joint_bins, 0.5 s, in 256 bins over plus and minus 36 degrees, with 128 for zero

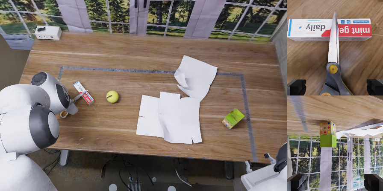R joints -34 27 -39 -154 90 74 50, 273 -480 140, 93 37 0, -37 93 0, 76. L joints 22 29 -5 -127 -16 159 124, 535 402 52, 11 -12 -99, -73 -68 0, 78. Camera 68 -6 1128, 44 2 -90, 6 -100 0

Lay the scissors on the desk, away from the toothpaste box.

128 128 128 128 128 128 128 254 126 131 128 129 127 131 128 255
